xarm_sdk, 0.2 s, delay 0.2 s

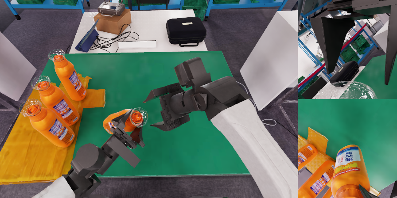R 273 -11 282, 32 50 -80, -79 -33 -52, 74. L 283 40 239, 77 -62 14, -41 -66 -63, 52. Camera 11 -16 727, 58 2 -81, 2 -100 -1
right.set_servo_cartesian([273.0, -10.7, 282.4, -147.3, 17.1, -56.6])
right.set_gripper_position(850)
left.set_servo_cartesian([282.9, 39.7, 238.8, -77.2, -49.8, -138.7])
left.set_gripper_position(594)

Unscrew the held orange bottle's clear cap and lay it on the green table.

right.set_servo_cartesian([270.7, 10.3, 265.7, -148.0, 17.3, -57.1])
right.set_gripper_position(848)
left.set_servo_cartesian([283.0, 39.6, 238.5, -77.2, -49.9, -138.7])
left.set_gripper_position(134)
